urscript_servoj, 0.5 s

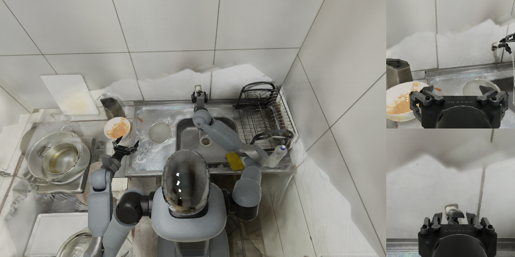R joints -13 68 -23 98 75 -32 66, 716 -72 336, 94 -1 -33, -1 -100 0, 55. L joints 108 -61 -75 -134 -42 34 25, 421 330 289, 92 -28 -26, -29 -96 1, 102. Camera -193 -18 1344, 53 -1 -85, -3 -100 -1
servoj([-0.2260, 1.1950, -0.4061, 1.7040, 1.3170, -0.5660, 1.1554]) # right
rq_move(118) # right
servoj([1.8891, -1.0728, -1.3122, -2.3451, -0.7387, 0.5989, 0.4292]) # left
rq_move(0) # left

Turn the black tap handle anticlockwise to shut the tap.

servoj([-0.1444, 0.9618, -0.4884, 1.7261, 1.3669, -0.5372, 0.7299]) # right
rq_move(192) # right
